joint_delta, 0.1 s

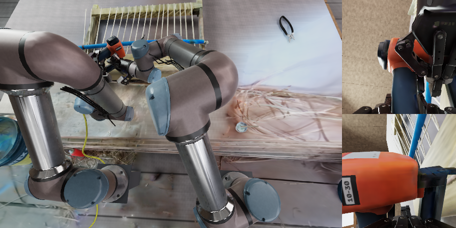R joints 118 -40 71 -16 56 90, 608 373 193, 42 88 -22, -22 -13 -97, 0. L joints 86 -42 132 -262 -84 262, 602 402 240, 99 4 -13, -12 -14 -98, 43. Camera 75 -2 866, 34 4 -94, 5 -100 -2

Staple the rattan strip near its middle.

R496496507500496498499 L491497501493508498460
